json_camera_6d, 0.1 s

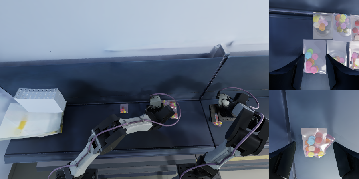R 504 178 954, -1 17 99, 100 -7 2, 81. L 134 149 978, 7 -30 95, 98 -14 -12, 46. Camera 914, -1 -57 -82
{"right": {"position": [0.504, 0.178, 0.954], "rotation": [-0.075, -0.984, 0.164, 0.997, -0.072, 0.025], "gripper": 0.081}, "left": {"position": [0.134, 0.149, 0.978], "rotation": [-0.170, -0.944, -0.283, 0.983, -0.141, -0.121], "gripper": 0.046}}

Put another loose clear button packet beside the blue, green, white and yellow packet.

{"right": {"position": [0.504, 0.178, 0.954], "rotation": [-0.075, -0.984, 0.163, 0.997, -0.072, 0.026], "gripper": 0.081}, "left": {"position": [0.135, 0.147, 0.976], "rotation": [-0.167, -0.943, -0.288, 0.983, -0.136, -0.123], "gripper": 0.034}}
